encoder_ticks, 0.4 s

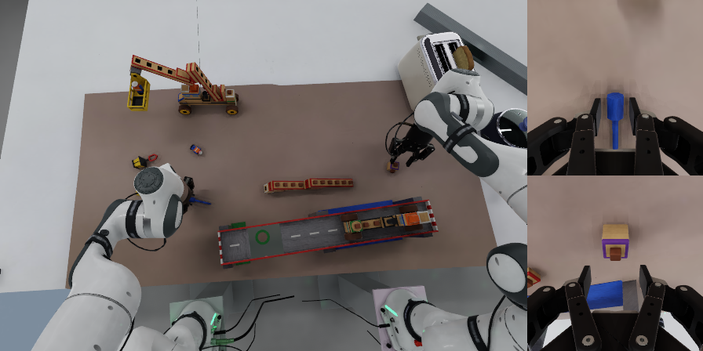R joints -5 29 3 -88 5 89 12, 552 -389 68, -48 12 -87, -24 -97 0, 58. L joints -35 -5 30 -144 4 140 -78, 460 402 21, 0 0 -100, 96 -27 0, 34. Camera 324 140 934, 23 -2 -97, -5 -100 1
1996,2381,2077,1042,2103,3055,2186,58,1649,1994,2393,413,2093,3637,1155,34

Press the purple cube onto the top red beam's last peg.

1995,2389,2077,1031,2103,3074,2184,58,1649,1994,2393,413,2090,3637,1156,34
